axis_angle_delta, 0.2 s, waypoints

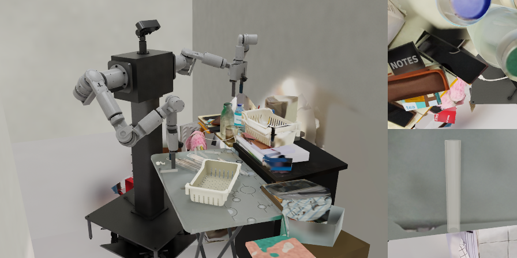R 331 -188 58, 0 -1 -100, 69 -73 0, 94. L 357 434 285, -1 -1 -100, 3 -100 1, 94. Camera 1381 -1537 856, -53 78 -34, 83 56 0

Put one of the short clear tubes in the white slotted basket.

right position: -0.4 -0.3 -1.5; rotation: 0.63 0.57 -0.52 0.3; gripper: 8.5
left position: 0.0 0.0 0.1; rotation: 0.79 -0.45 -0.42 0.1
